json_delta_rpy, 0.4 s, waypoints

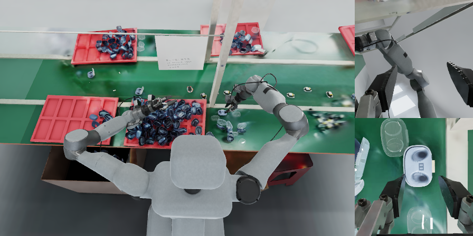R 573 -255 53, 1 31 -95, 100 -3 0, 44. L 475 97 312, 19 -89 42, -21 38 90, 60. Camera -140 47 1247, 47 2 -88, 4 -100 0

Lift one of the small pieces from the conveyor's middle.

{"right": {"position": {"x": 34.7, "y": -6.4, "z": 14.5}, "rotation": {"roll": 4.2, "pitch": -2.9, "yaw": -15.6}, "grip": 0.71}, "left": {"position": {"x": -0.1, "y": 0.1, "z": -0.2}, "rotation": {"roll": 0.1, "pitch": 0.1, "yaw": 0.0}, "grip": 0.59}}
